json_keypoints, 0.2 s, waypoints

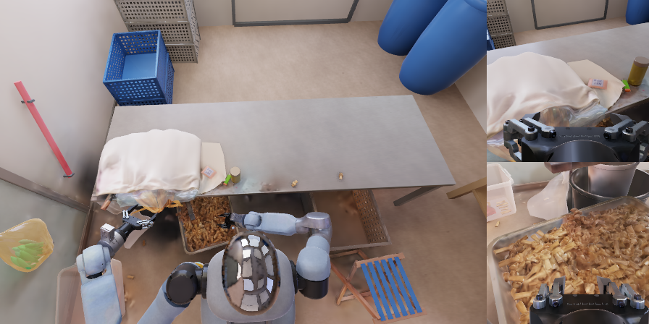R 331 167 -179, 20 71 -68, 97 -25 2, 48. L 307 445 242, 76 -32 -56, -40 -92 -1, 103. Camera 9 14 1273, 45 -2 -89, -4 -100 0
{"right": {"points": [306.9, 81.9, -98.2, 297.5, 175.5, -180.1, 363.6, 158.5, -178.7]}, "left": {"points": [215.5, 483.6, 310.2, 282.2, 388.3, 241.8, 331.3, 501.5, 243.2]}}

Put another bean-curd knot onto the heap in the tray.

{"right": {"points": [312.4, 36.7, -59.7, 296.4, 127.4, -143.9, 364.0, 114.9, -142.2]}}
